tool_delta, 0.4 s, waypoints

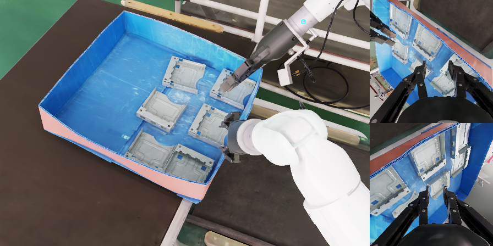R 121 869 812, -69 69 -24, -42 -64 -64, 29. L 100 859 627, -17 80 58, 0 59 -81, 48. Camera 1239, 0 79 62, 100 0 0

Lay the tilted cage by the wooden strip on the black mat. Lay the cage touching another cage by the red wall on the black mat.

R427495540525481442499 L463503539470484550499
